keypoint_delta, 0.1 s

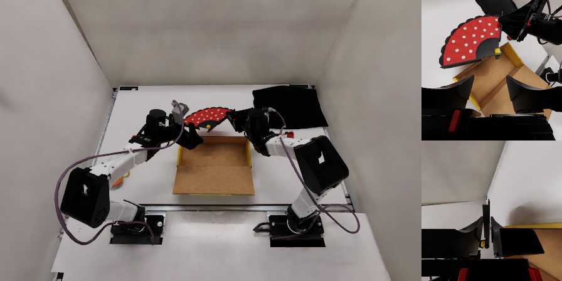R 70 773 632, -35 29 89, 23 95 -22, 15. L -88 773 529, 69 43 58, 72 -31 -63, 86. Camera 946, -2 84 54, 100 2 0

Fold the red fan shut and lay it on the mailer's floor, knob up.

R501497500504510498497482505 L500501500503498494498502501
